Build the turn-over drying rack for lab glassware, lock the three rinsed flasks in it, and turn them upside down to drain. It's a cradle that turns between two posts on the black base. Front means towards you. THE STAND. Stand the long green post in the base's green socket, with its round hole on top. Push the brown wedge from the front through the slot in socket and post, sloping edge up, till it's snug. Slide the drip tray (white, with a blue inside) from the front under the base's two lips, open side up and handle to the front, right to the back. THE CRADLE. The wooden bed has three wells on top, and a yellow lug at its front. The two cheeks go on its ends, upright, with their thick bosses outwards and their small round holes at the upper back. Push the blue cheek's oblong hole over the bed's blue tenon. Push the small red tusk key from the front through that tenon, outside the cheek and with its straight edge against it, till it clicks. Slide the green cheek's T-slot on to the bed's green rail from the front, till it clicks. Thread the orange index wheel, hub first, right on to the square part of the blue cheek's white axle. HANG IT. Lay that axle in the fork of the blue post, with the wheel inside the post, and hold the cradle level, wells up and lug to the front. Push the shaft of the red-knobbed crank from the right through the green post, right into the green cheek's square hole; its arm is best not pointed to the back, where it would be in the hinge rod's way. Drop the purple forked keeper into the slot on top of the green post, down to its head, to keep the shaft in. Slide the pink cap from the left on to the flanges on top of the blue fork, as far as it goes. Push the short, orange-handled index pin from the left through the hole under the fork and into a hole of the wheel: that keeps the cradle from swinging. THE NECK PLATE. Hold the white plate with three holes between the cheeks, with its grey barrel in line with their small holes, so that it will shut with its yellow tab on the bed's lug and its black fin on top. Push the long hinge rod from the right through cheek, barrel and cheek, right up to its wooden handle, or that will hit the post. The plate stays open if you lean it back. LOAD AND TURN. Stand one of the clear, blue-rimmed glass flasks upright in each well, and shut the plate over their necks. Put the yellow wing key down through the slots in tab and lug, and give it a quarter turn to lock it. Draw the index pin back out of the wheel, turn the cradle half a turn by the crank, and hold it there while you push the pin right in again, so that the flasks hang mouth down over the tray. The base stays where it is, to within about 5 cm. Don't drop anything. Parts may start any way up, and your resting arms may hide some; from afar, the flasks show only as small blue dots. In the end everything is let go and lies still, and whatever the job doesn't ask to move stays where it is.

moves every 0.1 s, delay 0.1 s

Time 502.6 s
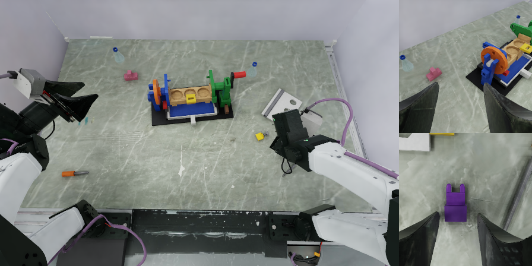C567 R577678315536580548582498443046 L429623336561501579579499439055

R499498502
R500498502
R500498502
R500498502
R499498502
R499498502
R499498502
R499498502
R499498502
R499499502
R499499502
R499498502
R500499502
R500499502
R500499502
R500499501
R500499501
R500499501501500500460
R500499501501500500460
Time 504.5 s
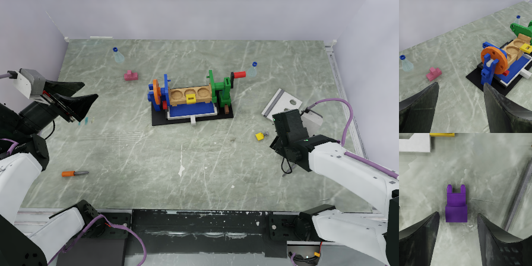C567 R577678315536580548581498442041 L429623336561501579579499439055

R500499501501500500465
R500499501500500500475
R500499501500500500475
R500499500500500500475
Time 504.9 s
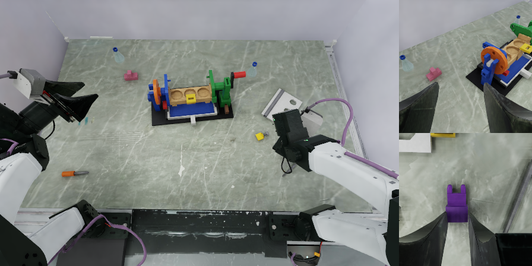C567 R577678315536580548581499442025 L429623336561501579579499439055

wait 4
R498483504502500500490
R497466508504500501490
R496455508503500502490
R495450506503500503490
R486456505497501508490
R477463504490501514490
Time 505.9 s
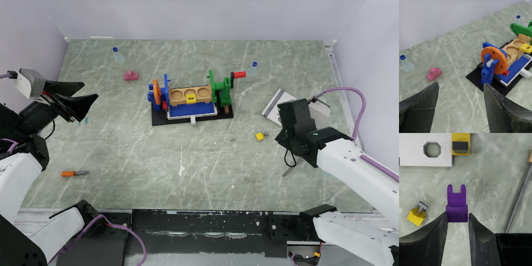C567 R575665320534577554581505442025 L429623336561501579579499439055

R461460510486502524490
R450458514484503532490
R443458512480504539490
R439458508478505542490
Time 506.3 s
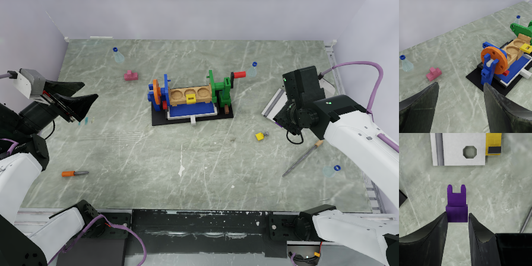C567 R566650329519585550577518439025 L429623336561501579579499439055

R437457506475506545490
R436455505473507547490
R436452506469509548490
R437450508467510549490
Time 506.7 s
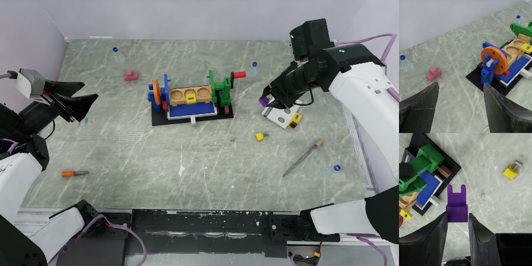C567 R550637339487592536561537430025 L429623336561501579579499439055

R441451510464511548490
R445453511462511548490
R454463513460511545490
R461471516459511542490
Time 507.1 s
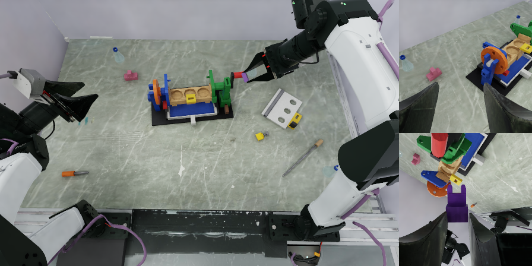C567 R535625349452586518536538415025 L429623336561501579579499439055

R470489514461509535490
R476501514464508528490
R483514507471505520490
R487519503478504515490
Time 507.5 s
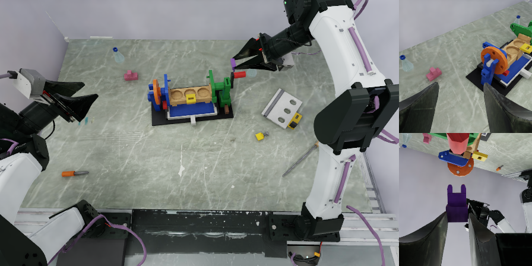C567 R528627359431572501519519404025 L429623336561501579579499439055

R491516498485503511490
R494512497489502509490
R495505498492501508490
R495499499495501508490
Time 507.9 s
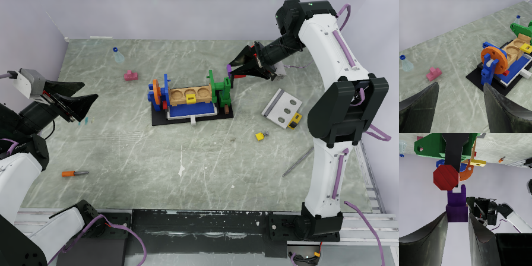C567 R527634360428569494515507401025 L429623336561501579579499439055

R495497497494501508490
R495496497495500508490
R495495495494500508490
R496495495494500507490
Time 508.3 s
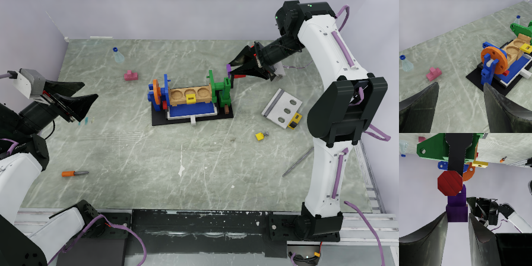C567 R527635360427568494515507401025 L429623336561501579579499439055

R496496495495500507490
R496496495495500507490
R496496496495500507490
R496496495494500507490
R496495495494500507490
R496495495494500507490
R496495495495500507490
R496495496495500507490
R495495496495500507490
R496495495495500507490
R496495495495500507490
R496495495494500507490
R496495495494500507490
R496495495494500507490
R495495495495500507490
R495495496495500507490
R496496496495500506490
R496497496495500506490
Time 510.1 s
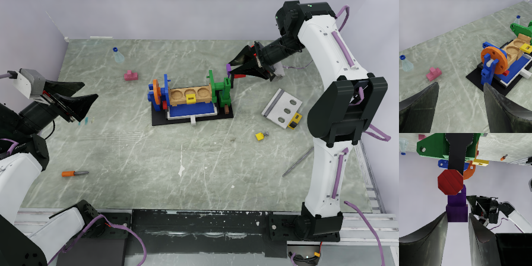C567 R527635360426567494514507401025 L429623336561501579579499439055

R497497496495500506490
R496496496496500505490
R497496496496500505490
R497497496496500505490
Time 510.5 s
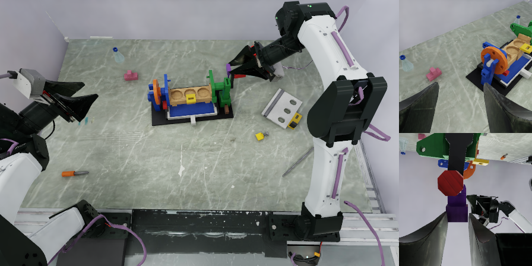C567 R526635360426567494514507401025 L429623336561501579579499439055

R497497496496500505490
R497497496496500505490
R497497496496500505490
R497497496496500505490
R497497496496500504490
R498499496496500503490
R499499497497500502490
